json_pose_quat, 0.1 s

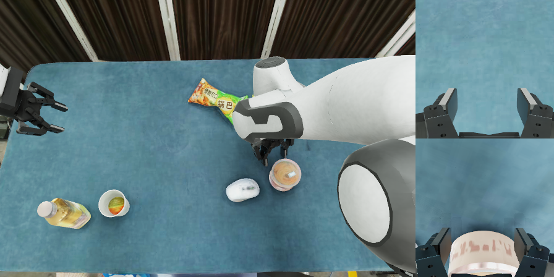R 412 -193 36, -42 -18 -89, 44 -90 -2, 56. L 464 413 190, 3 -57 -82, -100 -5 0, 54. Camera 148 -6 864, 36 2 -93, 2 -100 -2
{"right": {"position": [0.412, -0.193, 0.036], "rotation": [0.044, 0.947, 0.220, -0.232], "gripper": 0.056}, "left": {"position": [0.464, 0.413, 0.190], "rotation": [0.207, 0.692, -0.657, 0.216], "gripper": 0.054}}

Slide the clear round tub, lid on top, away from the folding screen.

{"right": {"position": [0.413, -0.197, 0.031], "rotation": [0.050, 0.950, 0.215, -0.221]}}
